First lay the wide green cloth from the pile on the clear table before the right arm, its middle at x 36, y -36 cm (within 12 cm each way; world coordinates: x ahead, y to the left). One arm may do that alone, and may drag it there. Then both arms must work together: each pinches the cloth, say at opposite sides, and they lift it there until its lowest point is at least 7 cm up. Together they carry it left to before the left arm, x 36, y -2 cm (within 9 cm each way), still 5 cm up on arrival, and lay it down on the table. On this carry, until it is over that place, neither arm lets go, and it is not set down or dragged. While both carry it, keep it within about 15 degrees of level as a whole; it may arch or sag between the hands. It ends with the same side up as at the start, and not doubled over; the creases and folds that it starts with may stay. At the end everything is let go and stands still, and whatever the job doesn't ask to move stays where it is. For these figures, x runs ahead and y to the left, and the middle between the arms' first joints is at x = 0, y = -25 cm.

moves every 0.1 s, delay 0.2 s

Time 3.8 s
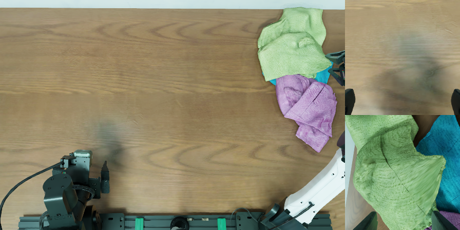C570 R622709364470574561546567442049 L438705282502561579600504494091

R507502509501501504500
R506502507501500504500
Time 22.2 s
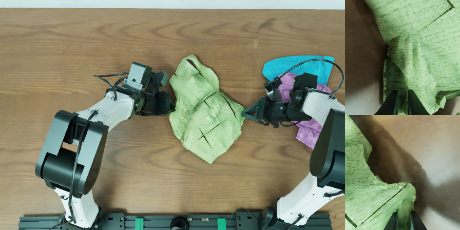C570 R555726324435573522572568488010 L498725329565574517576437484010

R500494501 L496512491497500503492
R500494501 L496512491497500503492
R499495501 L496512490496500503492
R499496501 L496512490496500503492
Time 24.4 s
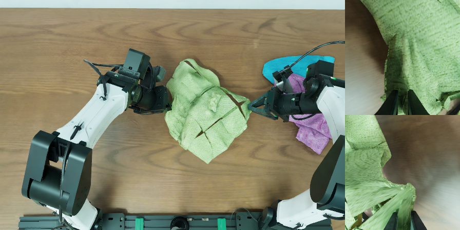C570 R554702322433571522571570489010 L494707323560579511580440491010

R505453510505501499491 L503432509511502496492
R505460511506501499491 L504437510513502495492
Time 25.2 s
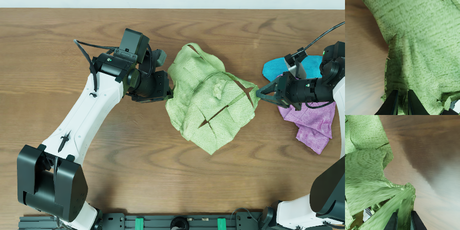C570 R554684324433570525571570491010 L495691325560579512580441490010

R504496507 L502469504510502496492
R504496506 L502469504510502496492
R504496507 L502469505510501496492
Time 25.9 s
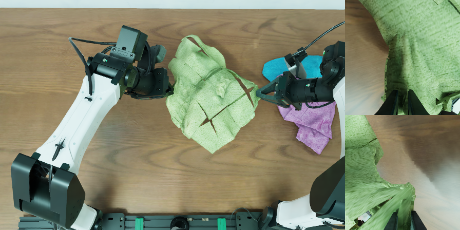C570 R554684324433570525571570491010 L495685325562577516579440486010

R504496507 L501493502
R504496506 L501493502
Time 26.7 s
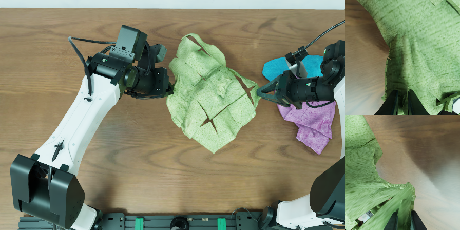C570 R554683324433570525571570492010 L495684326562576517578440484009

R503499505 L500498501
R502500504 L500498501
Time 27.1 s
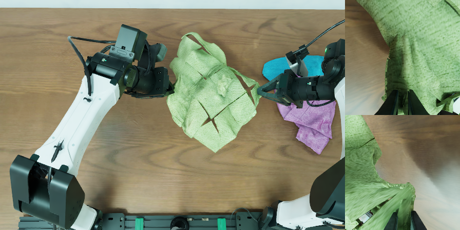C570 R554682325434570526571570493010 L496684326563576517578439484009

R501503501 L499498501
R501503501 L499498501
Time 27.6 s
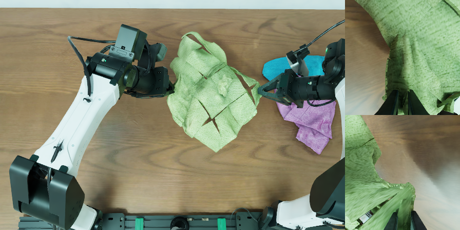C570 R555682325434570527571570493010 L496683326563575517577439483009

R501503501
R486504503 L485500499500499500492
R471504504499498500491 L471501499500498500492
R469505502497498501491 L469503498
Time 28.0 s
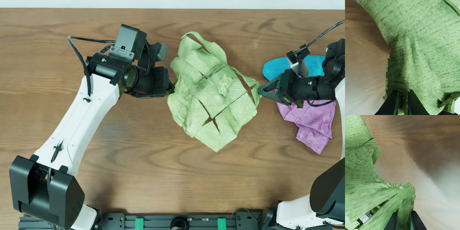C570 R555682325434570527571570493010 L496683326563575517577439483009

R463506497495499501491 L466508493498498501492
R461507497496499500491 L463515490496498502492
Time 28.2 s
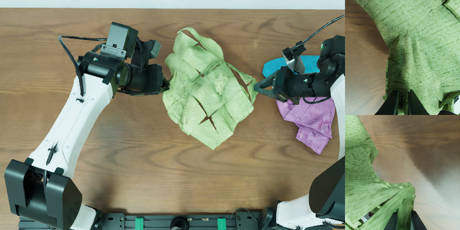C570 R551682327434570527571570496010 L491681328564574521577438483009

R455506495496499500491 L456517490495497502492
R455505495496499499491 L455515491496498501492
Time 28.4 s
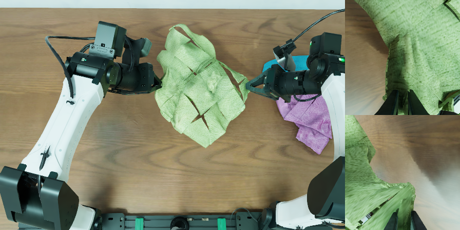C570 R545683329433569526571570497010 L486680328564574523577439483009

R457505495495500498491 L457514490496499501492
R458506495495500498491 L458514490497499500492
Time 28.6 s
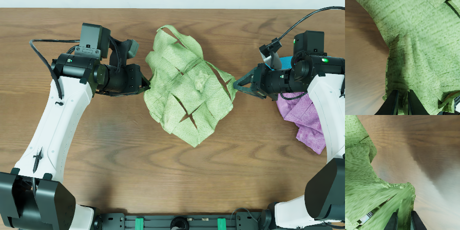C570 R537683329431568524570571499010 L478681327562574524578439486009

R471507495495501497491 L470514491497500500492
R471509496496502497491 L470513491497500500492
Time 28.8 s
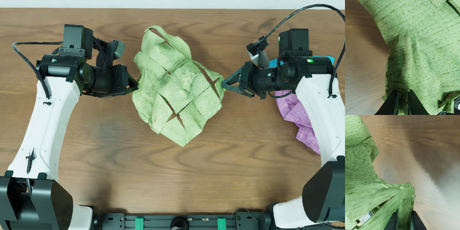C570 R529682330430568522570572501010 L470681327562575525578439488009

R467511499497501496491 L467513490496500500492
R460512499496500496491 L460513491496499500492
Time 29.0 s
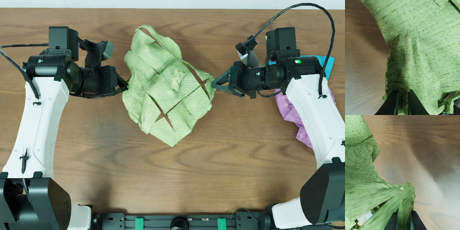C570 R524682329429567521569572501010 L465681326562574526578439488009

R471514498495501496491 L470513494
R472514503496501496491 L471512497498500500492
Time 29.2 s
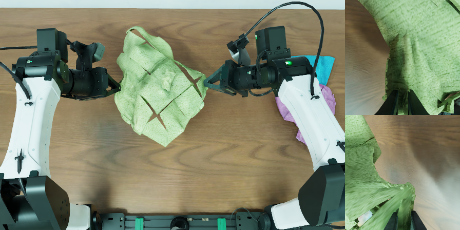C570 R517681329429567521569572503010 L459682325561575527579439490009

R467510506498501496491 L467512498497499499492
R459508507499500496491 L459513499496498499492
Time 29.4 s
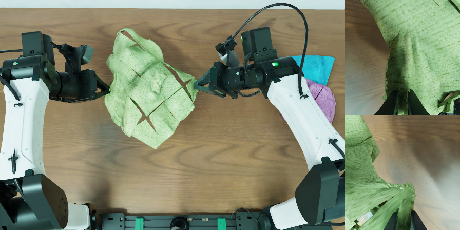C570 R512683329429568518569572501010 L453682324560575528579440491009

R470507506499501496491 L469513500497499499492
R471508507500501496491 L469514500
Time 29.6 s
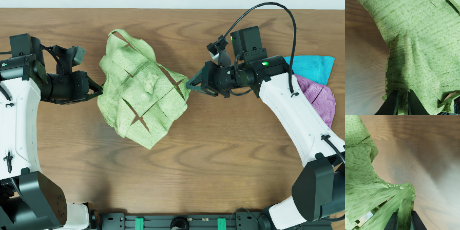C570 R506684329428568516569572502010 L447682323560575529579439492009

R467510508500501496491 L466514499497500499492
R459511508501500496491 L459516500496498499492
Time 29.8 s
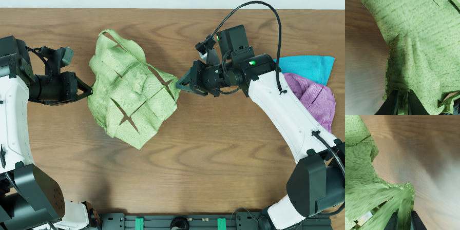C570 R500684329428568514569572503010 L442682323559575530579440493009

R461520507500501496491 L461525499496499499492
R465527507500501496491 L464532499496499499492
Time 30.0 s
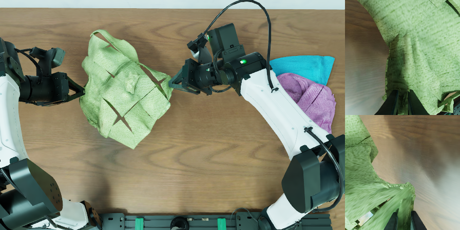C570 R494685330428568513569572504010 L436683323559575531579440494009

R476527505499502495491 L474531498496500498492
R484534504499502495491 L482539497495500498492
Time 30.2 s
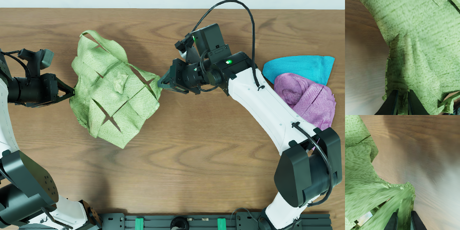C570 R487687331428568512569572506010 L429685323558575532580440496009

R488538505500503496491 L489547497495501498492
R491542503500502496491 L492553494493500497492
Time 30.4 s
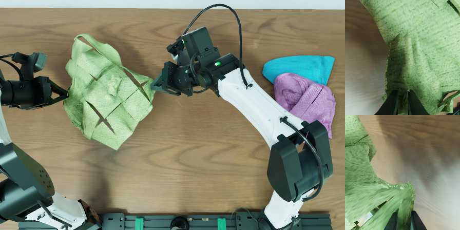C570 R483691331428569511569572505010 L425688323558575532580440496009

R496555497496502494492 L496559491490500495492
R499561496496503494492 L497561490490500496492
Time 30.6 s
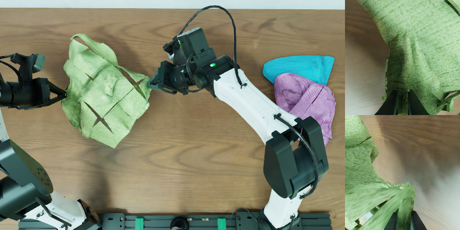C570 R481693333427567513568573507010 L422692324557575534581441494009

R500559495496503494492 L499560489490500496492
R501558493496503493491 L500560487489499496492
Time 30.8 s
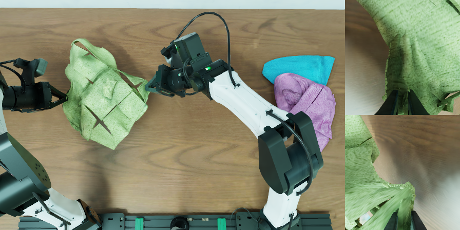C570 R479700334427567512568573507010 L421699325557575533580441494009

R501557494496503493492 L499561487489499496492
R502546494497502494492 L500551486489499496492
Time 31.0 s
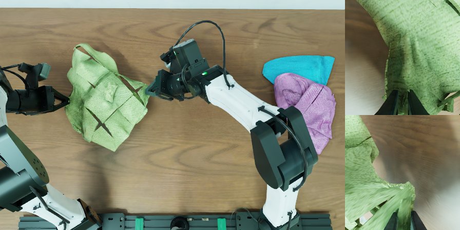C570 R479707334427567512568573506010 L421706325558575533580441494009

R504541493496502494491 L501547484489499496492
R504536494497502494492 L501544485490499497492
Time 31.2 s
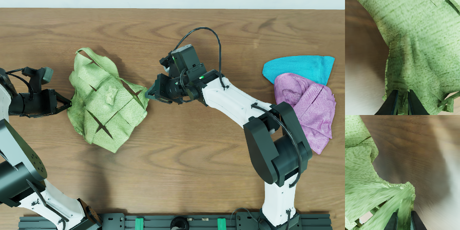C570 R478714334427568511569573505010 L420712325558575532580440495009

R504532495498502495514 L502541486490499497514
R505530493497502495509 L503538484489499497510
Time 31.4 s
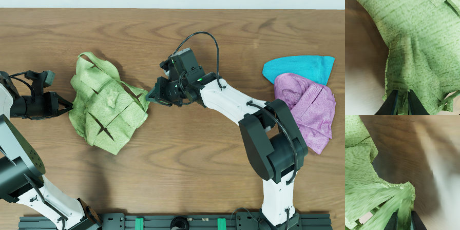C570 R478717334428569510569572504010 L420716325558575532580440495009

R505524493497502495523 L503530484490499497523
R505520493498502495515 L503524485491499497515
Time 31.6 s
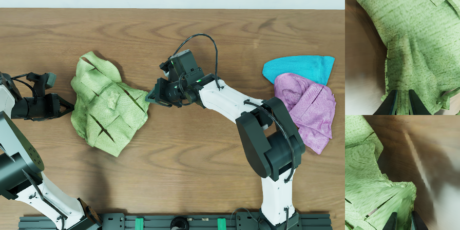C570 R478719334428569510569572504011 L419719325559575531580440495011

R508515493499501495514 L501519484492499497514
R511513492499501495506 L499515483492499497507
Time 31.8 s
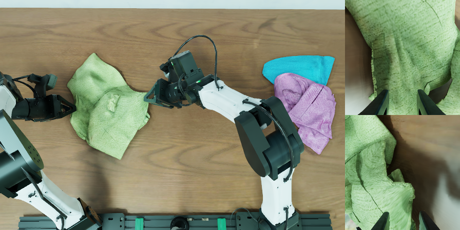C570 R478721334428569510569572503030 L419721325559575530580440496030

R518505491499501495506 L493507481492499497506
R524497490499501495500 L488500480492500497500
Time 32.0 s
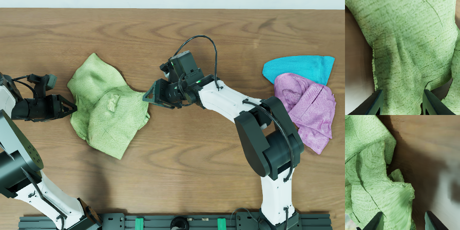C570 R478721334428569510569572502038 L419721325558575530580440496039

R531483491501500496511 L479490483494500499510
R533469493504499499510 L473483487497500500509
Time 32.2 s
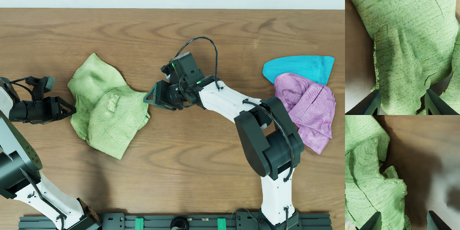C570 R481723332430571508571571500041 L418720322560575529578438498042

R529464493506498500514 L474485487497501500514
R526469490505498500510 L476488488498501501510
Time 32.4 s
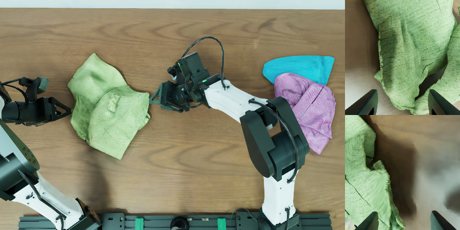C570 R486721332432573507573569497049 L415716320560575528578437500049

R519480489504497500509 L483495490497502500509
R514487488503497499505 L488500490496502500505
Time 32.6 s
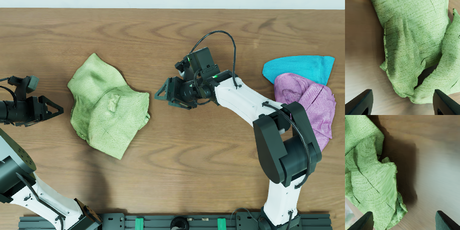C570 R491715332431572509572569498058 L410711319560575529578438500059

R509494489502497499500 L493506492496501499500
R505497490502498499500 L497511493495501498500
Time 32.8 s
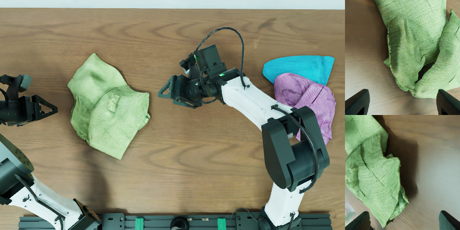C570 R493712332431571510572570498062 L408709318559575529579438499063

R504498491502498499500 L499512493494500498500
R503498491 L499513494494500497500
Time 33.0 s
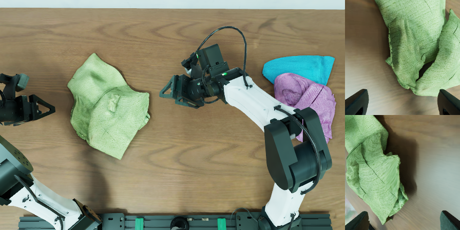C570 R494711331431571509572570499065 L406707318559576529579439497065

R503497492 L500513494494499497500
R503497492 L500513494494499497500
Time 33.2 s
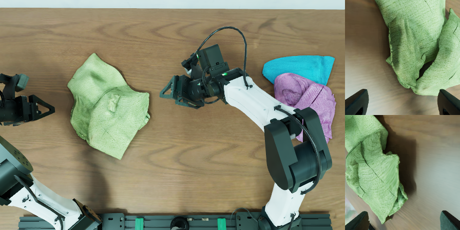C570 R495711331431571509572570499065 L406707318559576529580440497065

R503497492 L500513494494499497500
R503497492 L500513494494499497500
R503497492 L500513494494499497500
R502498494 L500513494494499497500
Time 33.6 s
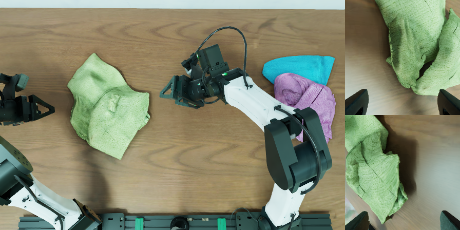C570 R495711331431571509572570499065 L406707318558576529580440497065

R501499496 L500513494494499497500
R501502498 L500512494494499497500
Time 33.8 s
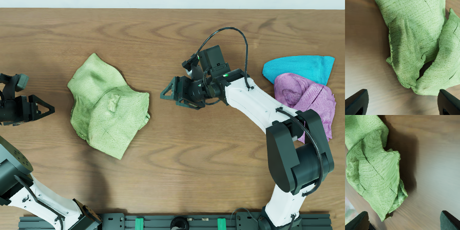C570 R495710330430571509572570500065 L406707318559576529580440497065

R501502498 L501509495495499498500
R501503498 L501505497
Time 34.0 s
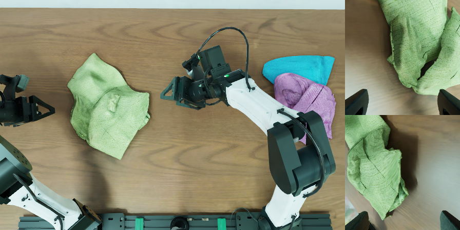C570 R495710330430571509571570501065 L406708317559576528579439498065

R501502498 L501502498
R501502498 L501502498
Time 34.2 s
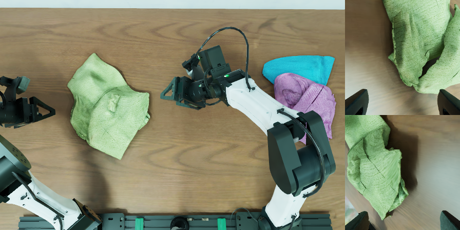C570 R495710330430571509572570501065 L406710317560576526579438499065

R501502498 L501502498
R501502499 L501502498
R501502499 L501502499
R501502499 L501502499
R501502499 L501502499
R501502499 L501502499
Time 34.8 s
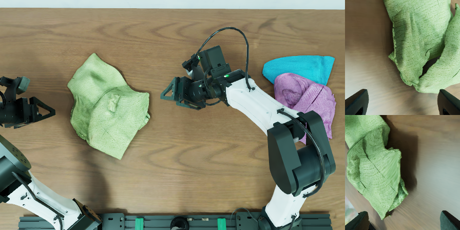C570 R495710330430571509572570501065 L406710316560576526579438500065

R500502499 L501502499
R500502499 L501502499
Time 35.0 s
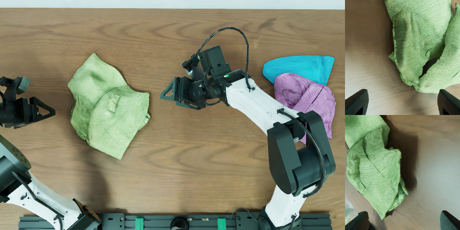C570 R495710329430571509572570501065 L406710316560576526579438500065

L501502499
L501501499
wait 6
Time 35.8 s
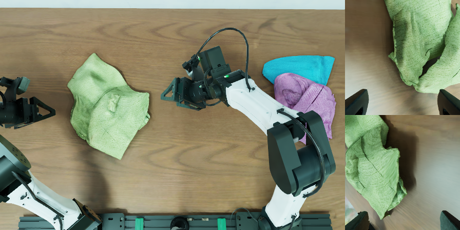C570 R495711329431572509572570501065 L406710316560576526578438501065

hold
hold
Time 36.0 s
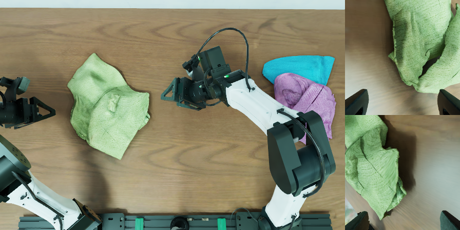C570 R496711329431572509572569501065 L406710316560576526578438501065

hold
hold
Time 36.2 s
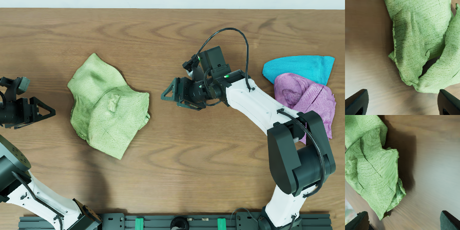C570 R496711329431572509572569501065 L406710316560576526578438501065

hold
hold
